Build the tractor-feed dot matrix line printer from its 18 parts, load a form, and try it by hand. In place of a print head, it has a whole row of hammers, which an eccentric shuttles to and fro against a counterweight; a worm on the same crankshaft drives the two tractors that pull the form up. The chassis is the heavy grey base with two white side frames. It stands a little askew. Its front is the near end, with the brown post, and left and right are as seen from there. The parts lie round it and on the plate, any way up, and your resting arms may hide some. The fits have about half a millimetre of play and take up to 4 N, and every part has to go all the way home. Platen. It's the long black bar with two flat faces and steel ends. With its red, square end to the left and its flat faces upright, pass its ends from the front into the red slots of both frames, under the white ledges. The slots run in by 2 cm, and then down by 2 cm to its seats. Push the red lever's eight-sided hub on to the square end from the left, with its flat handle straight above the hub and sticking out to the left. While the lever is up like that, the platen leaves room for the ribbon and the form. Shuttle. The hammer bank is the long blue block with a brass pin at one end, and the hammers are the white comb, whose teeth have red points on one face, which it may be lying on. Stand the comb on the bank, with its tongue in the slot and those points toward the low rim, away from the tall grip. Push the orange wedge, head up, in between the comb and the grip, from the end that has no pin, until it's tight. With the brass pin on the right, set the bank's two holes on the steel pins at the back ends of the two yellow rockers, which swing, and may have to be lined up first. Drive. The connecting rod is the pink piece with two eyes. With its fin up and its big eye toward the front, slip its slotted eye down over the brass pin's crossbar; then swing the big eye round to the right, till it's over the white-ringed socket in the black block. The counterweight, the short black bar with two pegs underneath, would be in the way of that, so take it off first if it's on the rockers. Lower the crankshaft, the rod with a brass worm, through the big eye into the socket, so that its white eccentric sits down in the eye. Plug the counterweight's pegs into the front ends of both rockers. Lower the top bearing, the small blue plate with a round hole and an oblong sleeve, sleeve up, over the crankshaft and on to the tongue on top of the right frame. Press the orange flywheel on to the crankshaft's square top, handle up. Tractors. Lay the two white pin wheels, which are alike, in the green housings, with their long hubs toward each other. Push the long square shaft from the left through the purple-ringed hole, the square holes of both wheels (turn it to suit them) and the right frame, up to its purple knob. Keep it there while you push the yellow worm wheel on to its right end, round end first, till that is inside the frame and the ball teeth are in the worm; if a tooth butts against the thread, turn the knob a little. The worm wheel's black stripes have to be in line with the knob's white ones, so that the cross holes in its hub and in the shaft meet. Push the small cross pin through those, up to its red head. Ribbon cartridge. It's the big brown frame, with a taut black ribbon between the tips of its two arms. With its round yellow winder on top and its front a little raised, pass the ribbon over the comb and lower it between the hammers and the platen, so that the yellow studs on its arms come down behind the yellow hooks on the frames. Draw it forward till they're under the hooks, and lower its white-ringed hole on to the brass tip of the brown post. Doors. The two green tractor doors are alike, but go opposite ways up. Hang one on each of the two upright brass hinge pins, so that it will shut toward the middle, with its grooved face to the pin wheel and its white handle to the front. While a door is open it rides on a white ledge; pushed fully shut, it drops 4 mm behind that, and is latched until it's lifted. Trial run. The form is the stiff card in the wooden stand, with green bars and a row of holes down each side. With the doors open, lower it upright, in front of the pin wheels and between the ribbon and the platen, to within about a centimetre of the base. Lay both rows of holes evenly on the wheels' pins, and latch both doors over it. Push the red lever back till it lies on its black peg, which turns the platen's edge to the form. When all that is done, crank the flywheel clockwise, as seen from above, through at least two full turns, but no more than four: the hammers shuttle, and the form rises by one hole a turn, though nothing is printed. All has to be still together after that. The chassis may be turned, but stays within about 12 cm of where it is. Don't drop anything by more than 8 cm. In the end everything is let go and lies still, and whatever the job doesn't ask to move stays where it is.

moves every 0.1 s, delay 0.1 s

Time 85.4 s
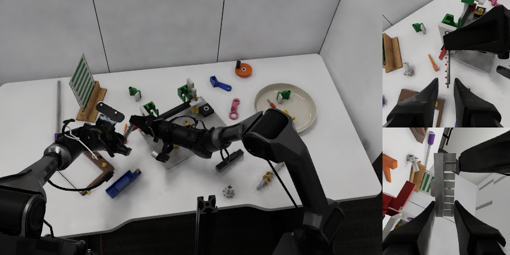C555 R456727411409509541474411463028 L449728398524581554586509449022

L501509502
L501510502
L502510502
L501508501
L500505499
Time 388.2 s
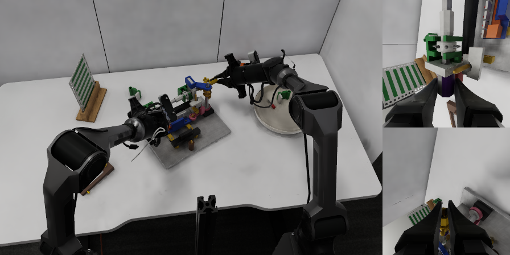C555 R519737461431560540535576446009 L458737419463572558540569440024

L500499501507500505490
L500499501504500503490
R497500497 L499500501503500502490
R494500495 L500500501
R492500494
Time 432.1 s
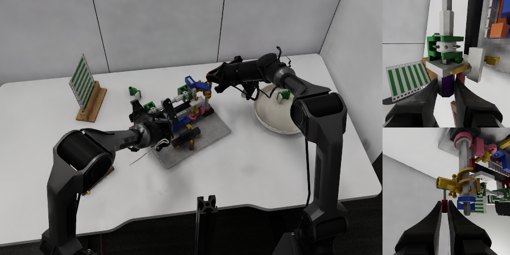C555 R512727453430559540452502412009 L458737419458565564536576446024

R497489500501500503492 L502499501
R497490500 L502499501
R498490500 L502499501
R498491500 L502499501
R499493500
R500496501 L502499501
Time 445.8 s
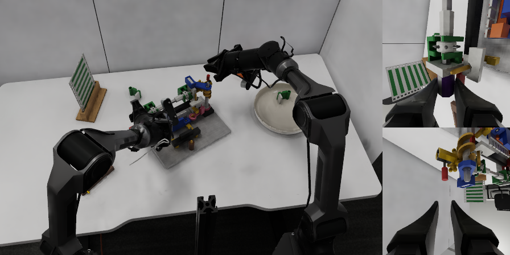C555 R510715454428556540452501412018 L458737419458565564536576446024

R498518502
R499520501
R499521501
R499518500499501498481
R500515500499501498481
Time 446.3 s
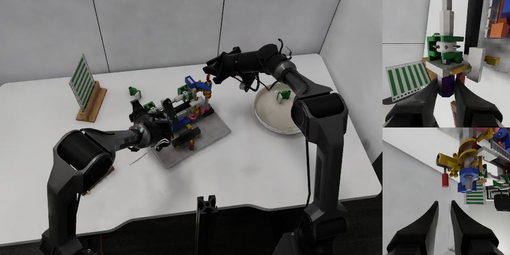C555 R510718454427556540453501412012 L458737419458565564536576446024

R500512500499500498494
R500511500
R500511500
R500511500
R500509500
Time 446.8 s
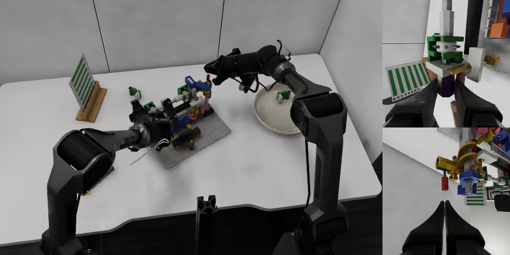C555 R509719454428557540452501412000 L458737419458565564536576446024

R500506500
R501504500
R501502500
hold
hold
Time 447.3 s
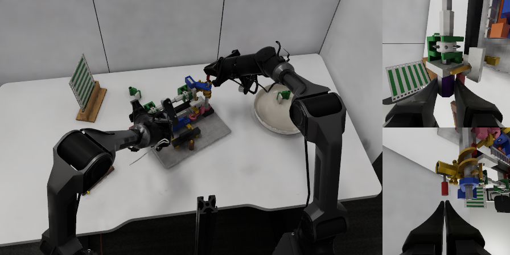C555 R509721454428558539453501412000 L458737419458565564536576446024

hold
R501502500
R501504500
R501505500
R501505500
R501503500
R500503501
R501504501
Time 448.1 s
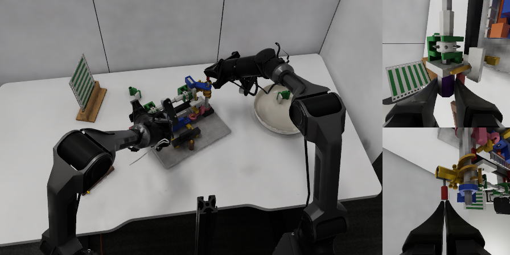C555 R510723454429558539453502412000 L458737419458565564536576446024

R501505500
R501507500
R501507500
R501507501
R501506501
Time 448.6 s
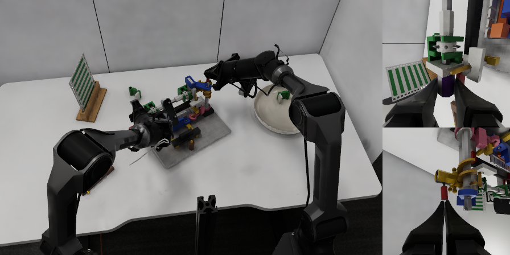C555 R510725454429558539453502412000 L458737419458565564536576446024

R501506501
R501508500
R501509500
R501508500
R501506500
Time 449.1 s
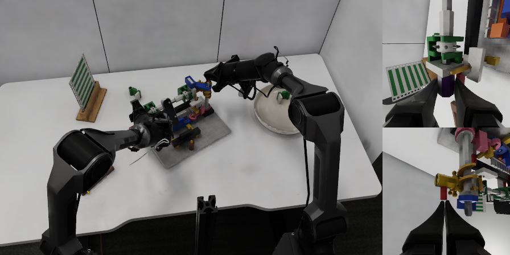C555 R510726454428558539453503412000 L458737419458565564535576446024

R501507499
R501507499
R501507500
R502507499
R502507499
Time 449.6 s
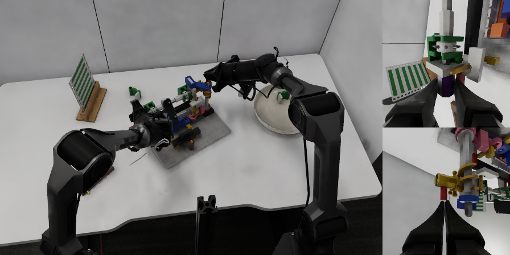C555 R509726454428557540453503412000 L458737419458565564535576446024

R501506499
R501506499
R501506499
R500505499
R500505499
R500505499
R500504499
R501504499
R501504499
R500504499
R500503499
R500503499
R500503500
R500503500
R500503499
R501502500
R500502500
R500503499
R500502500
R500502500
R504490500
R508476500501501500500
R507464496504498498500 L500500500500500500514
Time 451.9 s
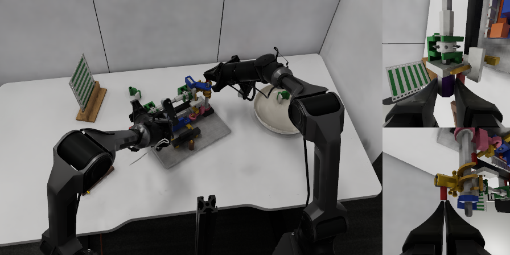C555 R510726454428557540452501412000 L458737419458565564535576446024

R505452492508494496500 L500500500500500500510
R505444487514490494500 L505492492500500500508
R504436484519487493500 L496488480498497503500
R505435482522485492500 L492477480499494501500
R506440479522484490500 L484471483499491500500
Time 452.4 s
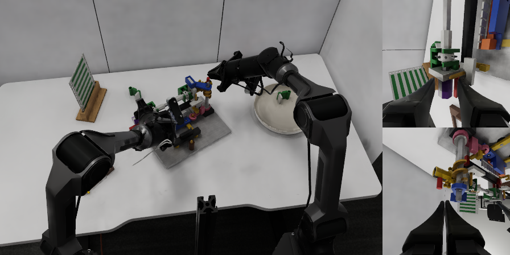C555 R513720449431562537462512408000 L465733418465566567537575445034

R507445477522484490500 L467480487497483497500
R507447477522484490500 L455491487496476495500
R508449476523484490500 L451502486495473493500
R508450476523484489500 L448507486495471493500
R509452475523484489500 L450509485495471492490
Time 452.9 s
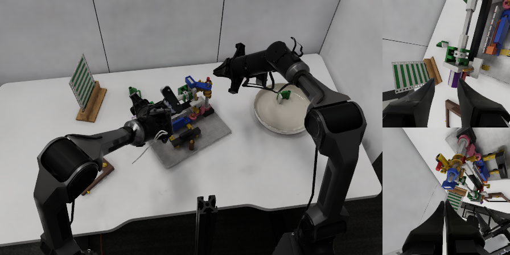C555 R516710442433565536483534407000 L464724417467569564552570452034

R510453475523485489500 L452509484496471491491
R510454474522484489500 L454509483496472491495
R510455473522484488500 L455510482496472491500
R511456472522484488500 L456512481495472492500
R511458472522484488500 L457514479494472491500
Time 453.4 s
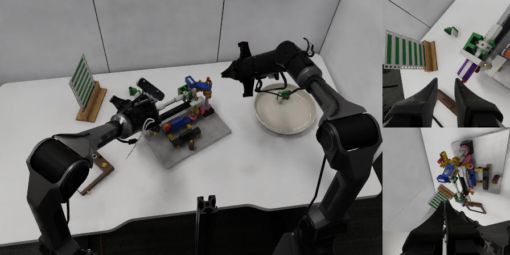C555 R522702433437568537509554416000 L454724416465575555577557471024

R512459473522484488500 L458514478494472491500
R513460472522484488500 L459514477494472491500
R513462472522484487500 L461514477494472492500
R514464472522484487500 L462514476494472492500
R515465472522484487500 L464514475494472491500
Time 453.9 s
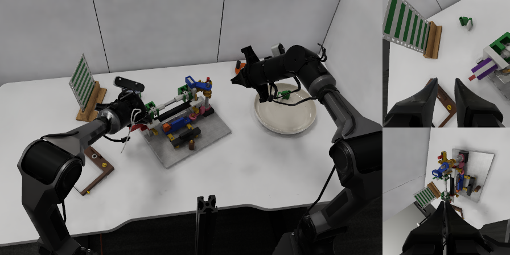C555 R527696423442572539537565434000 L445725414466582547592540497024

R515466472521485487500 L464514474494472491500
R516467472521485486500 L466515474494472491500
R517467472521485486500 L467515474494473491500
R518469472521485485500 L468516474494473491500
R518471472521485485500 L470516474494473491500
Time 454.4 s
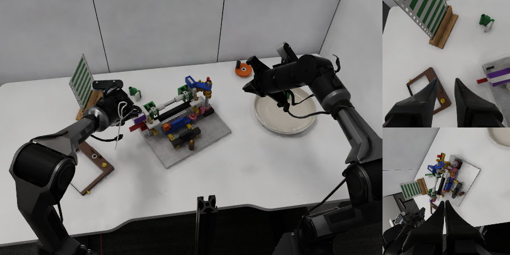C555 R535691412449575543564566460000 L438726411469587538593521529024

R519472472520485485500 L472517474494473491500
R520473472520485485500 L473518475494473490500
R521474472520485484500 L474520475494473490500
R522475472520486484500 L475522475494473490500
R522477473520487484500 L477534475494475491500
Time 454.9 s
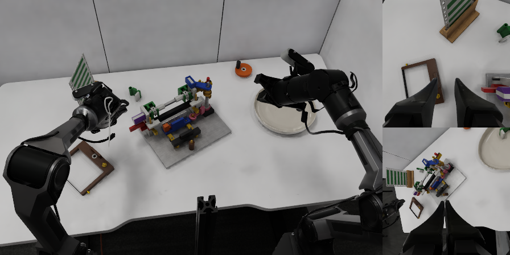C555 R543689402457577547583554486000 L431728408474591532582504557024

R523478473519487484500 L478544476494477493500
R523479473519487483500 L482550477493484496500
R523480473518487483500 L485553477491490498500
R524482474518487482500 L485540478491494501500
R524484475518487482500 L485526479491495502500
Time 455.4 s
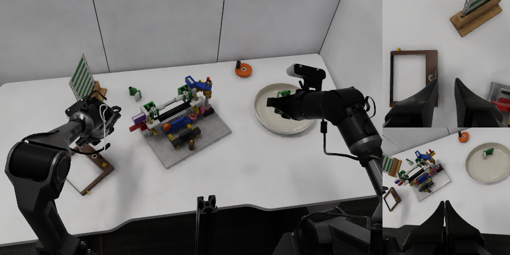C555 R553688393467577554594533510000 L429741406479593529570493571024

R517484481514491488500 L483516480491495503500
R515485483513492490500 L483514479491495504500
R514486484512493491500 L483514479490496504500
R514487485513493491500 L483514479490496504500
R511485489511496494500 L486511482491497503500
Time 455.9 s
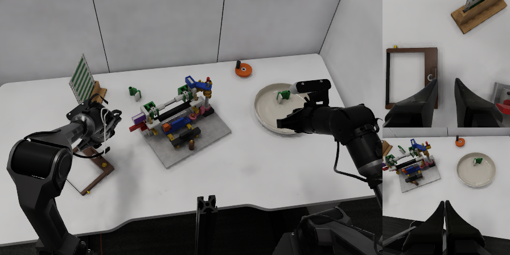C555 R559690387474577558596513526000 L429744406479593529569494572024

R508487492509497496500 L491507486494497502500
R506488494509498498500 L496504491496499501500
R505489494509498499500 L499502496
R504489496509499500500
R504487497510499500500
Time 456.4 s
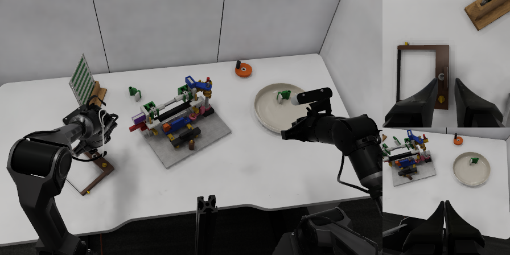C555 R562693384477577559595505530000 L426746402476595522568500574024

R503486498510499501500
R503484498510500501500
R502482499510500501500
R500479499509500503500
R500478500509500503500
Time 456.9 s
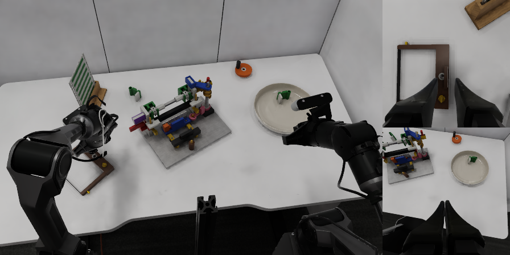C555 R563696383479577560595502531000 L426746401476595522568500574024

R498478499509500503500
R498478499509500503500
R498481500507500503500
R500485501505500502500
R500492501
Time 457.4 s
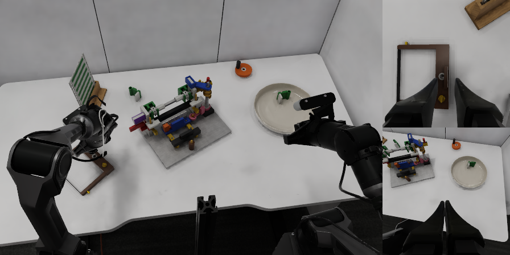C555 R563692383477573564595503531000 L426746401476595522568500574024

R500496501
hold
hold
hold
hold
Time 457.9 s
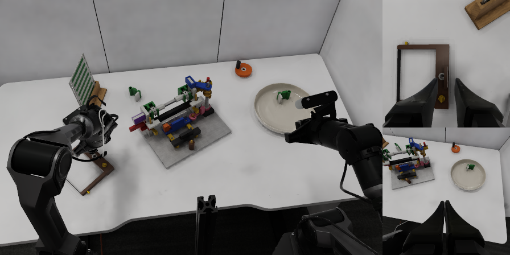C555 R563690383477572566595503531000 L426746401476595522568500574024

hold
L498508501
L496514502
L496515502
L496514503
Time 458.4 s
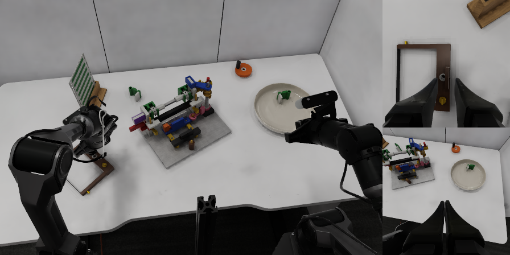C555 R563690383477572566595503531000 L425748401476595520567501574024

L497513503
L497512503
L498509502
L498508502
L497508502
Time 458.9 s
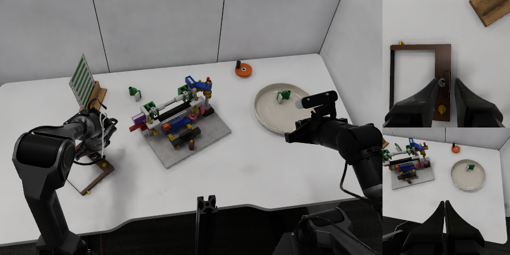C555 R563690383477572566595503531000 L424753402476595520568501574024

L497510502
L497510501
L498507501
L499504500
L500502500
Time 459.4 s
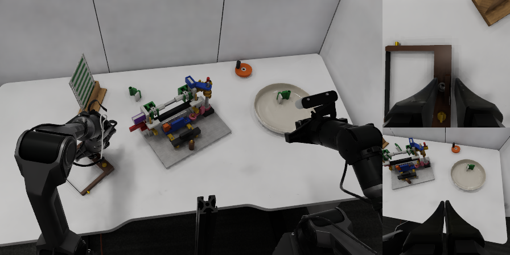C555 R563690383477572566595503531000 L423756403476595520568501574024

hold
hold
hold
L500501500501501500476
L500501500501500500476
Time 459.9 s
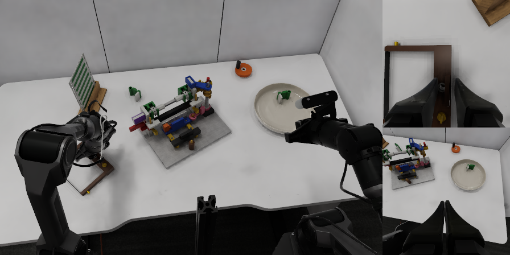C555 R563690383477572566595503531000 L423756403476595521568501574017

L500501500500500500490
L500500500500500500494
L500499500500500500494
L500499500500500500494
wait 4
L500487502
L501474503501500500494
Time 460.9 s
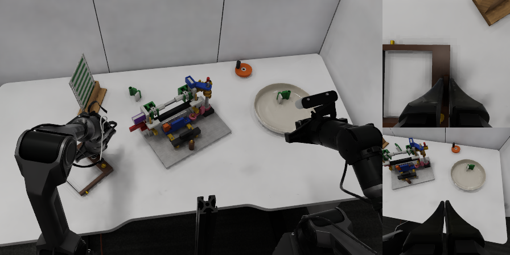C555 R563690383477572566595503531000 L423756403476595521568501573007

L500455507502500501494
L499441509502499502494
L503434507500502501494
L509432503499505500494
L522442501497513499494
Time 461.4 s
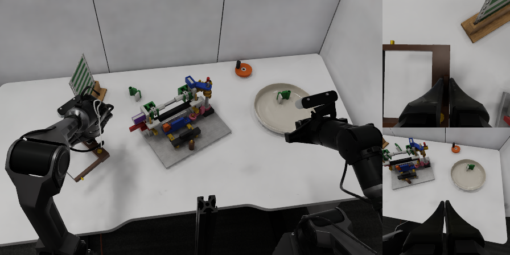C555 R563690383477572566595503531000 L423738406475594523568500574007

L531452501496519498494
L538467502495523497494
L540477503495524496494
L541483504496525497494
L541488504497525497494
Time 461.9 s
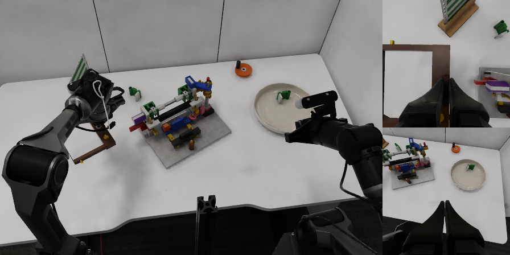C555 R563690383477572566595503531000 L435722408484596524585501553007

L542492503497525497494
L542493503497525497494
L543494502498526497494
L543495502498526498494
L543496501499526498494
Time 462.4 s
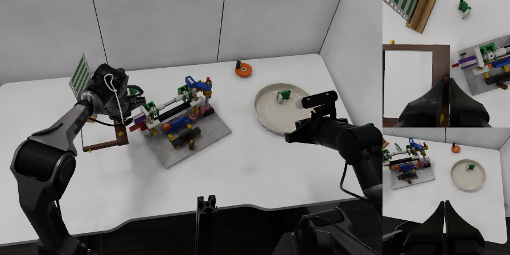C555 R563690383477572566595503531000 L451719410495597523598500521007

L543496500499525497494
L543496499499525497494
L544497498500525497494
L544497496500526497494
L544498495501526497494
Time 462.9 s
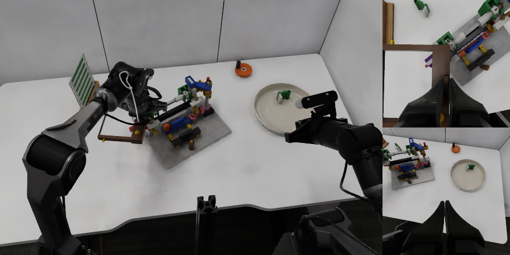C555 R563690383477572566595503531000 L468719410506598521599497487007

L544497494501526496494
L545497494502525496494
L545498493502525496494
L545498492503525496494
L546499491503526495494
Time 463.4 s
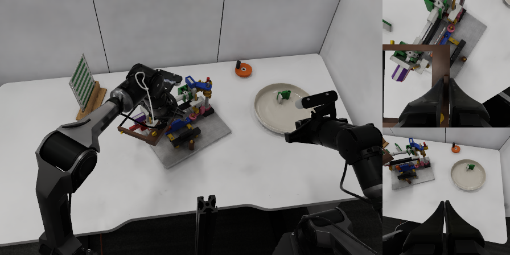C555 R563690383477572566595503531000 L482720408515597518590494457007

L546499491504526494494
L547502490504525494494
L547504489505525494494
L540511491504521494494
L532515493504516495494
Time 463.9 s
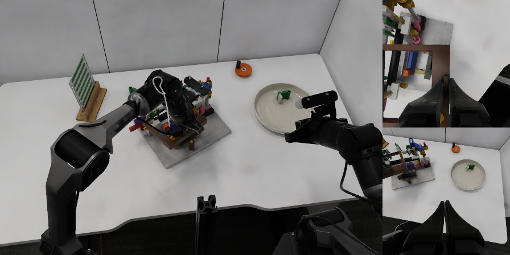C555 R563690383477572566595503531000 L500724402525596512567492426007

L524516495503512495494
L518514495502509496494
L513512497502505497494
L509510498502503498494
L507509499
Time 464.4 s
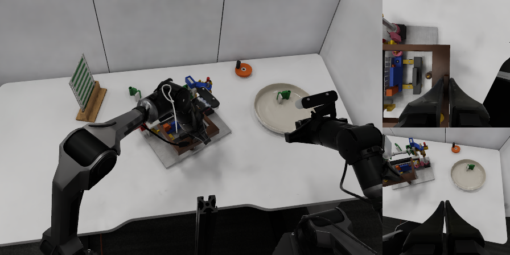C555 R563690383477572566595503531000 L507731400530595510556492417007

L506508499
L506507499
L506506499
L506506499
L506504499
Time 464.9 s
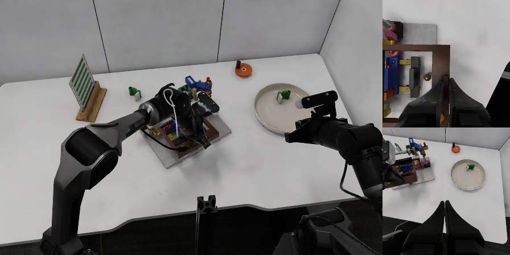C555 R563690383477572566595503531000 L507735400529595511555492417007

L506502499
L506499499
L506498499
L506498499
L506497499
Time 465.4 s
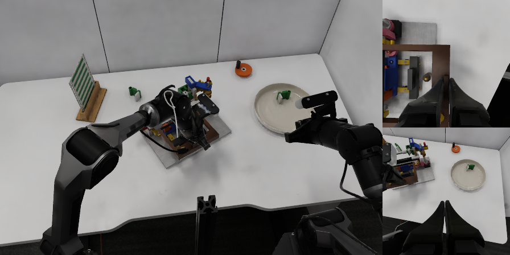C555 R563690383477572566595503531000 L507736400530595511555492417007

L504498499
L503498499
L501499500
hold
hold
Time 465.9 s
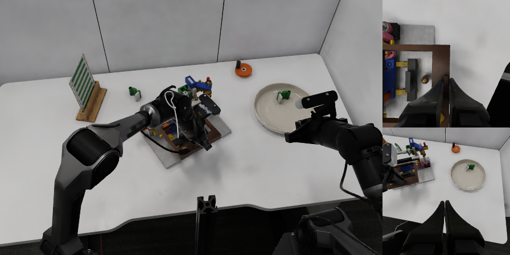C555 R563690383477572566595503531000 L508736400531594511555492417007

hold
L496500507499499499494
L492500513
L490500518499499498494
L488500521498499498494
L489500519497500499494
L490500515497500499494
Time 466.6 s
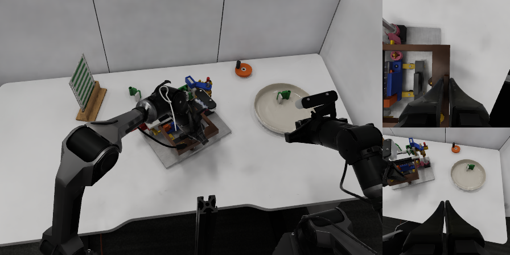C555 R563690383477572566595503531000 L506736405534594511555490417007

L492500512
L493499508498500498494
L494499507498500497494
L494499506498500497494
L494500505499500496494
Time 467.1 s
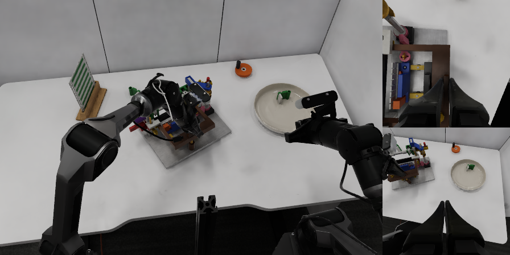C555 R563690383477572566595503531000 L503736409537593509555487417007

L494502505500500496494
L495504503500500496494
L497504503501500497494
L498501502
L498499502
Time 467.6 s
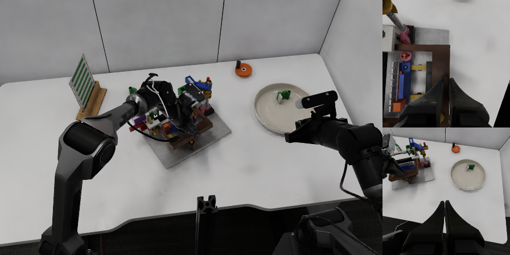C555 R563690383477572566595503531000 L502738410541591508553484417007

L498498502
L498497503
L498497502
L498497502
L499498501
hold
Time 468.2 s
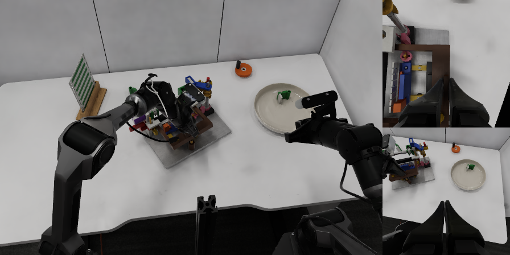C555 R563690383477572566595503531000 L502738411541591509553484417007

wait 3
L501501498
L502502497501501499494
L500502497
L498501498500500499494
L496500498
